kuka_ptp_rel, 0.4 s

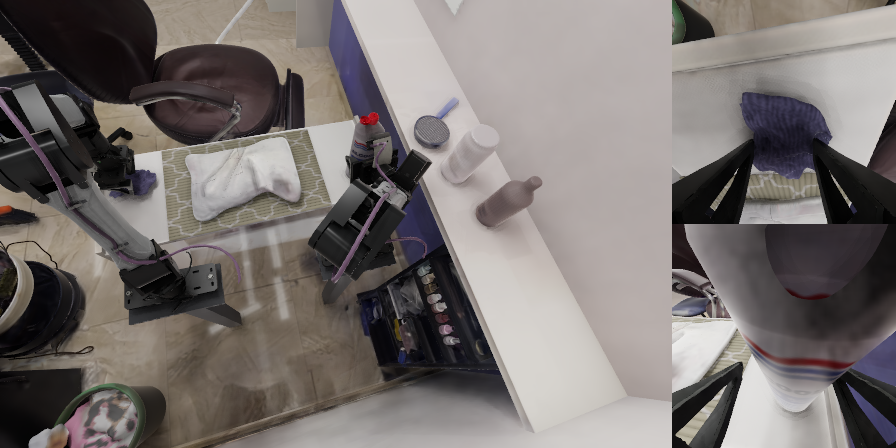R joints -52 53 7 6 -56 -33, 235 -303 117, 92 17 -36, 17 -98 -4, 89. L joints 17 112 69 -48 0 -69, 314 328 28, -3 -1 -100, 100 -6 -3, 59. Camera -209 -23 780, 35 -21 -91, -25 -96 13

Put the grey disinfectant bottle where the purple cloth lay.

R: PTP_REL {A1 1.30, A2 2.97, A3 -0.77, A4 4.99, A5 0.76, A6 1.49}
R: GRIP(89.6)
L: PTP_REL {A1 -0.09, A2 0.71, A3 -0.55, A4 1.22, A5 -0.26, A6 -0.10}
L: GRIP(60.2)
